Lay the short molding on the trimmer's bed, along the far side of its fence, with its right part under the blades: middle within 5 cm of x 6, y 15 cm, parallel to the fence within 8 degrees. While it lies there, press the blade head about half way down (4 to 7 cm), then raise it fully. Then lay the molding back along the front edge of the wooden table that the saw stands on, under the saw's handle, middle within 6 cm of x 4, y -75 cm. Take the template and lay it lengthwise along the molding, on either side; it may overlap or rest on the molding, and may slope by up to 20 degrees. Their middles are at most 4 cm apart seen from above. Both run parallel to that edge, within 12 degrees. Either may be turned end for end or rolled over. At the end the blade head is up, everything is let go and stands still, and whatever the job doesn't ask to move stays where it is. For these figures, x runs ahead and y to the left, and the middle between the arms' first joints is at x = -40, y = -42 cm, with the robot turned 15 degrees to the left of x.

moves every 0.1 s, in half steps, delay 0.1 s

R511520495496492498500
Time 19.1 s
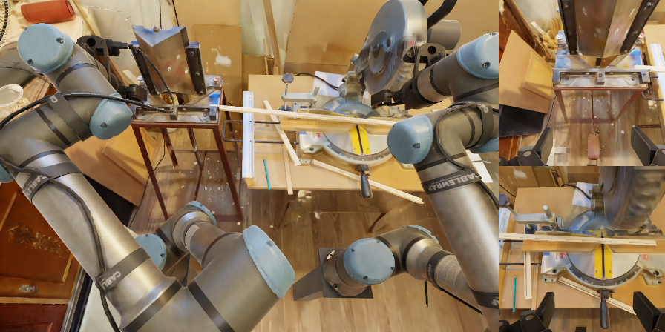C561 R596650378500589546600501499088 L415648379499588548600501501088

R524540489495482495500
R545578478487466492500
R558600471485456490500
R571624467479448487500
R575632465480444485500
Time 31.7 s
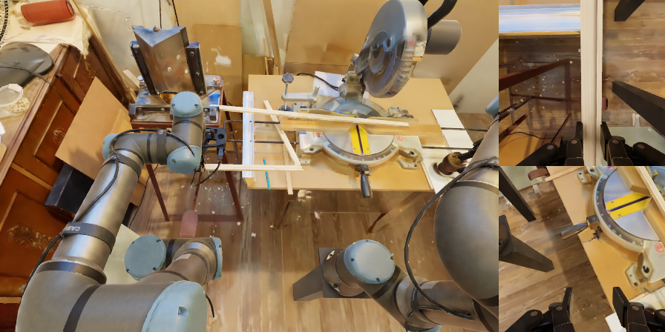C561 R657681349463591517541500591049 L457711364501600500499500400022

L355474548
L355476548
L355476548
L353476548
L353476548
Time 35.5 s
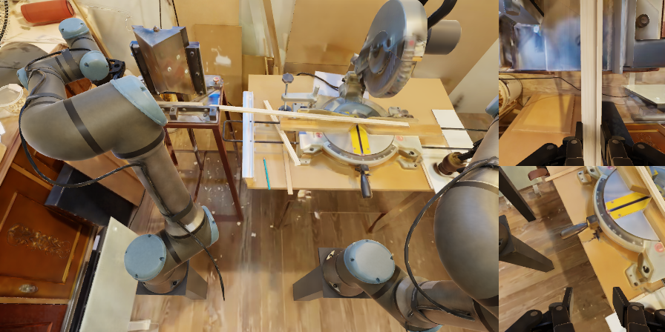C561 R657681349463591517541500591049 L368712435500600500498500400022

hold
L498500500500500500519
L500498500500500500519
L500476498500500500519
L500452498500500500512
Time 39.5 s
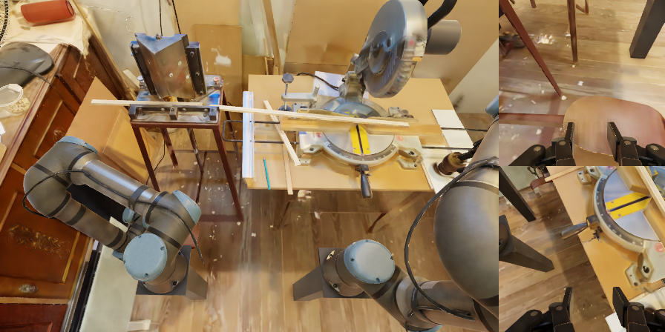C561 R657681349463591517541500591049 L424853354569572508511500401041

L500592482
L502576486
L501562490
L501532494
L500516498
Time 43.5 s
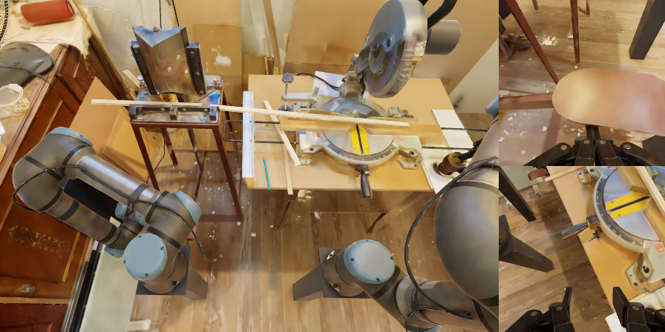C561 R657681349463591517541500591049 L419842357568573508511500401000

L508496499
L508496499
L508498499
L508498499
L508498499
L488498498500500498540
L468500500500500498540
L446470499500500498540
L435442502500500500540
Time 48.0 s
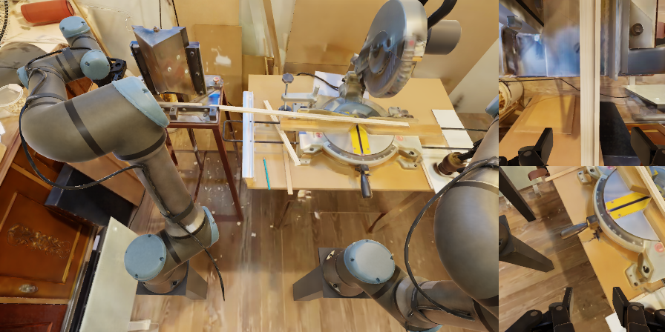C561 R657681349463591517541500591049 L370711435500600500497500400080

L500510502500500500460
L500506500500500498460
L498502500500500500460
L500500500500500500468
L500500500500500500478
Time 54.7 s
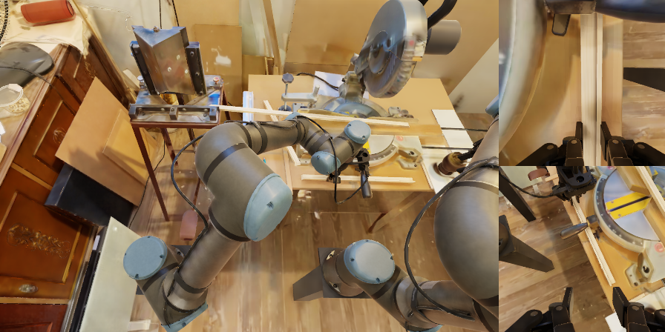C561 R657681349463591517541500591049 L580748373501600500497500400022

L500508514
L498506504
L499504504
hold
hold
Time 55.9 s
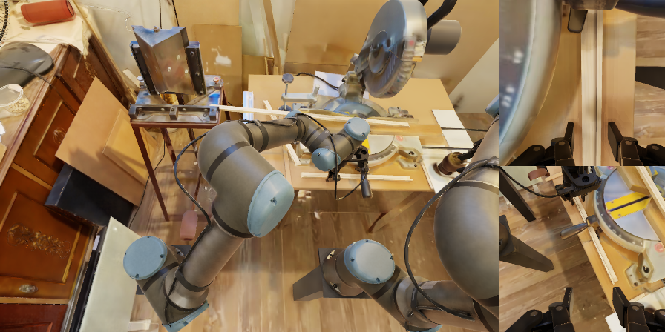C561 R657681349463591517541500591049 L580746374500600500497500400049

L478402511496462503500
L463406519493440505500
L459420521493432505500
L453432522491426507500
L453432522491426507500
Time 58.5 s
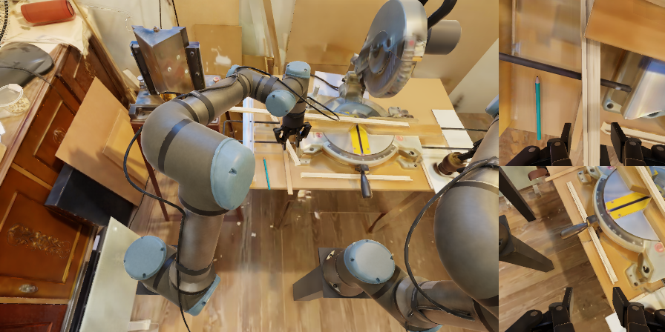C561 R657681349463591517541500591049 L541727392506597477597500525048

L502512496
L502508498
hold
hold
hold
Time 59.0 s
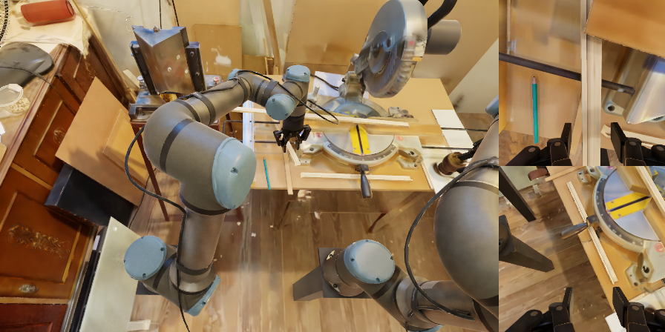C561 R657681349463591517541500591049 L541729392506597477597500525048

hold
L500498500500500500460
L500498500500500500460
L500500500500500500460
L500500500500500500468
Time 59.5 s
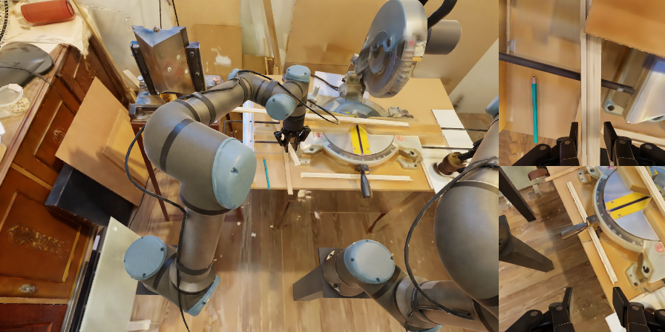C561 R657681349463591517541500591049 L541728392506597477597500525027

L503496490500500500479
L504492482500500500479
L509488463500500500479
L510484451
L520476420
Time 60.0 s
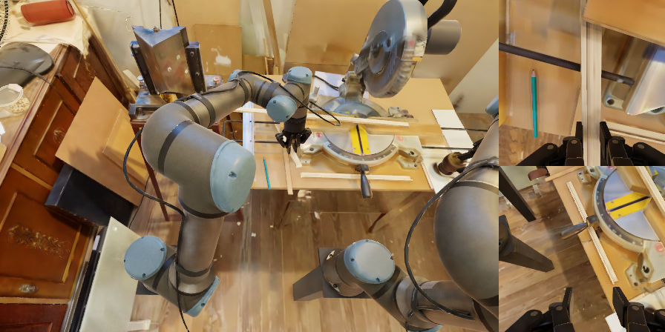C561 R657681349463591517541500591049 L542727387506597477597500525022

L527470399
L532466375
L533466369
L533464367
L535464367
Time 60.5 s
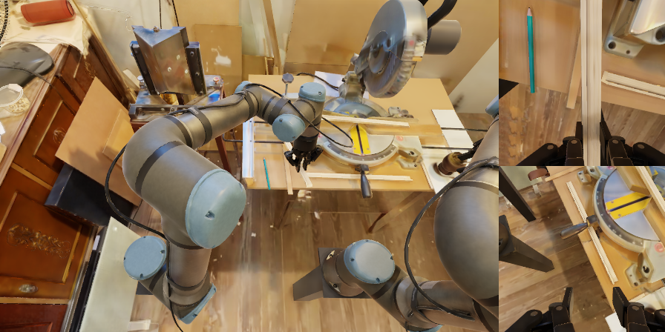C561 R657681349463591517541500591049 L548721363506597477597500525022

L533460369
L533458369
L531454371
L533452369
L532458389510516501490
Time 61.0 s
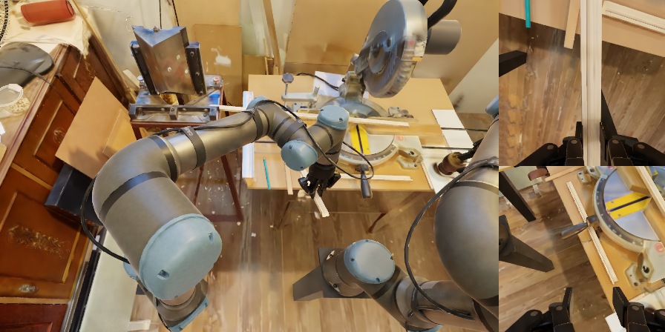C561 R657681349463591517541500591049 L556712334506597477597500525022

L532464407520532501490
L528482451528550502490
L525494479530556500490
L521514507526564499490
L519524510520568499490
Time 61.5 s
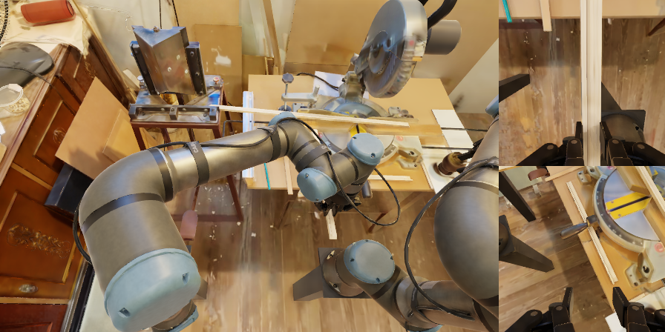C561 R657681349463591517541500591049 L563707320501600495599499490022

L516536518510570499490
L515542522506570501490
L513546526502570500490
L513548528502570500490
L513548528500570500490
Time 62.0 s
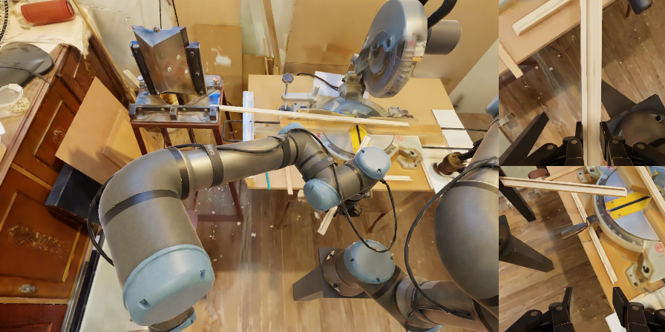C561 R657681349463591517541500591049 L567715324500600500582500443022

L515550528500570502490
L515552528500570502490
L514554530500570500490
L514566532500570498490
L514580532500568500490
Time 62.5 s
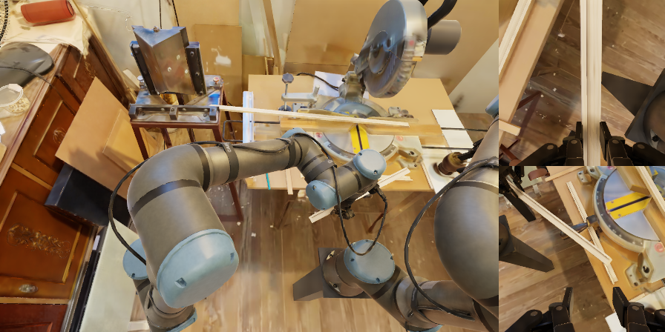C561 R657681349463591517541500591049 L570726330500600500540500408022

L514594530500558500490
L513600528500546500490
L505584521500530498490
L504564515500522500490
L501532506500510500490
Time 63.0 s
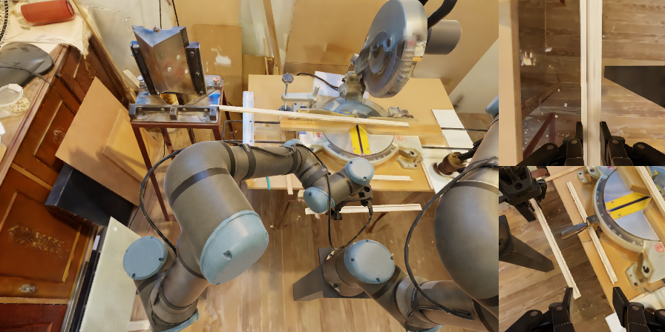C561 R657681349463591517541500591049 L573746336501600500502500400022

L499516504
hold
hold
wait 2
L499498522
L501498542
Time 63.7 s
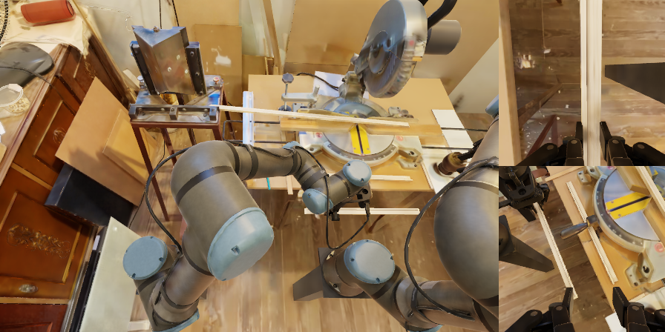C561 R657681349463591517541500591049 L573748337501600500500500400022

L501498569
L500502579
L501500583
L502500579
L503500573
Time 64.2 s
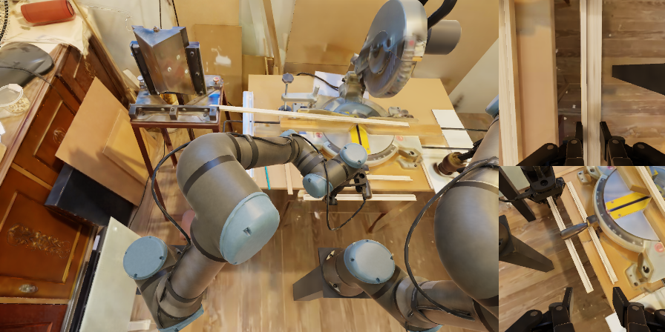C561 R657681349463591517541500591049 L574748352501600500500500400022

L501502571
L499504552
L499506538
L500508518
L500508512500500502490
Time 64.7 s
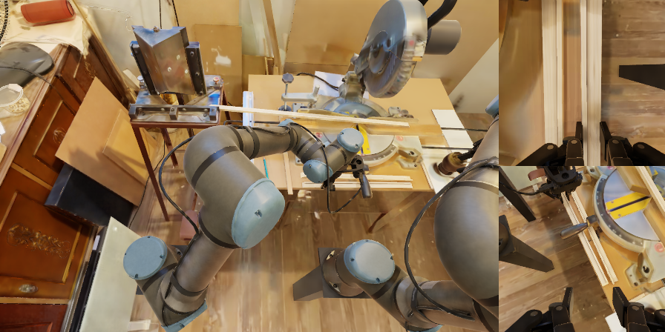C561 R657681349463591517541500591049 L574748365501600500500500400022

L499506504
L499502504
hold
hold
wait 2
L500502500500500500514
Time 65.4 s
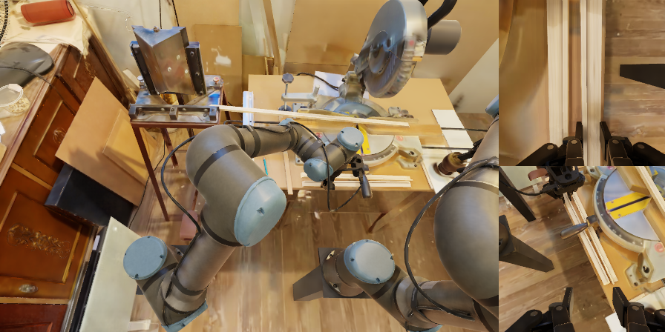C561 R657681349463591517541500591049 L574749365501600500500500400022

L500500500500500500509
L500482500500500500509
L500464500
L497434494
L492418487
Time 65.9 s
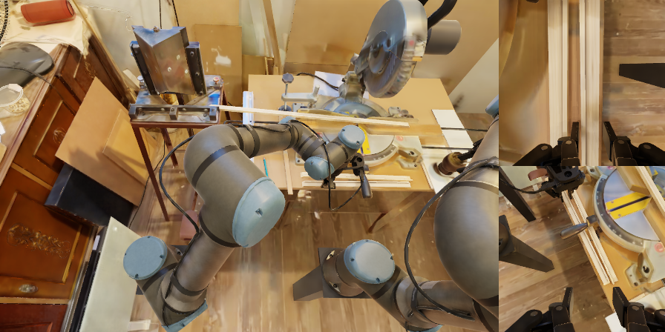C561 R657681349463591517541500591049 L574746365500600499500499400030

L478404465
L468400448
L463408443
L466420449
L477444463
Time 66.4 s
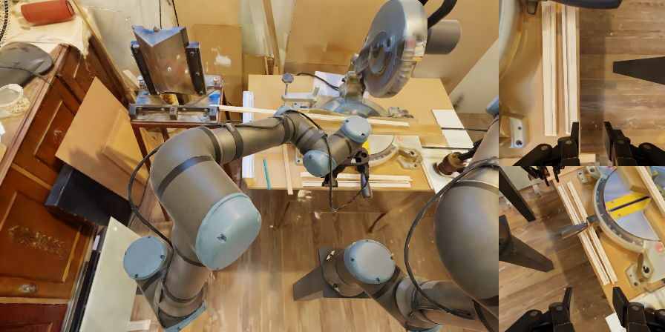C561 R657681349463591517541500591049 L568726357500600500500500400031

L483458472
L492480485
L495490493
L498498498
L500496498
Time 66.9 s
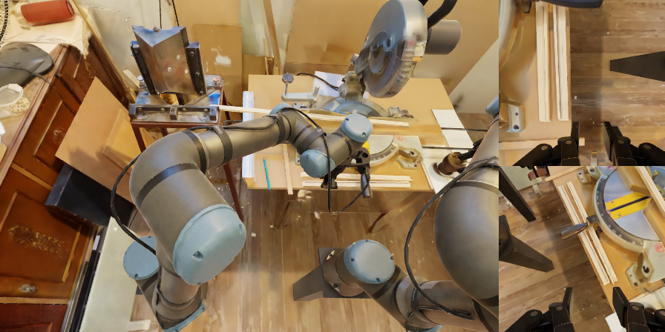C561 R657681349463591517541500591049 L565719352500600500500500400031

hold
hold
hold
hold
hold
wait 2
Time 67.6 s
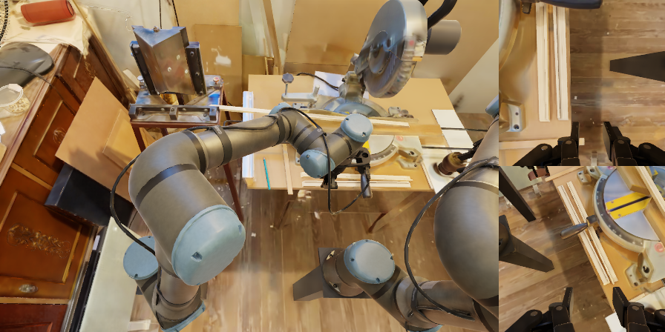C561 R657681349463591517541500591049 L565719352500600500500500400031

hold
hold
hold
hold
hold
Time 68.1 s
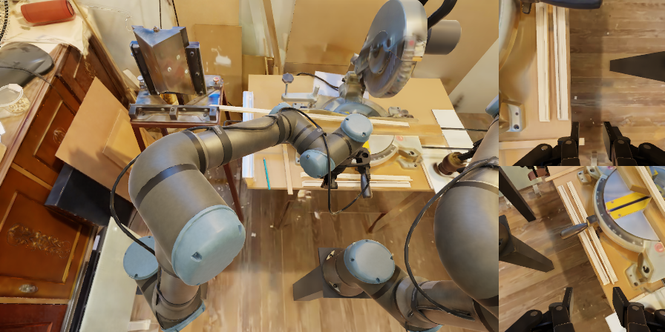C561 R657681349463591517541500591049 L565719352500600500500500400031

hold
hold
hold
hold
hold
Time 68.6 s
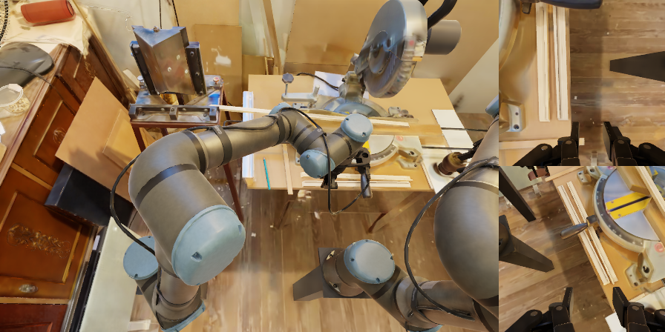C561 R657681349463591517541500591049 L565719352500600500500500400031

done
